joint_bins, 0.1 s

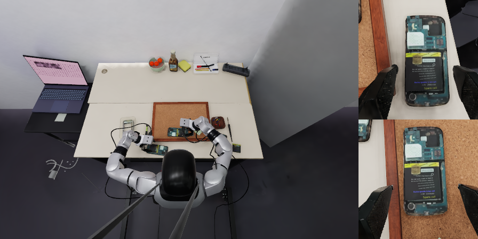R joints -72 -38 57 21 28 32 58, 333 -19 65, 4 61 -79, 100 -7 -1, 72. L joints -37 71 -40 11 -25 -8 -77, 232 174 50, -12 -62 -77, -99 16 2, 60. Camera -46 -2 1002, 44 1 -90, 1 -100 -1

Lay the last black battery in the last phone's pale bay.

129 116 129 117 128 132 131 231 128 128 128 128 128 128 128 185
